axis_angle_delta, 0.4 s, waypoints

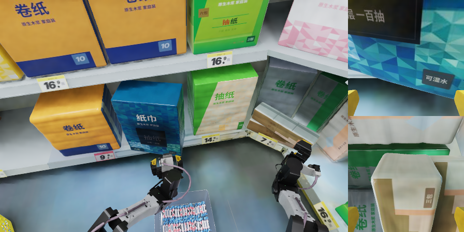R 507 -502 117, 79 -62 -2, -2 0 -100, 94. L 458 112 54, 95 24 -22, 24 -97 -1, 94. Camera 1 -20 936, 64 10 -76, 8 -99 -6

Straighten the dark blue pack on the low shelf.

right position: 2.8 -2.2 0.2; rotation: -0.13 -0.39 0.91 1.2
left position: 5.1 -0.6 -1.0; rotation: 0.18 0.10 -0.98 1.3
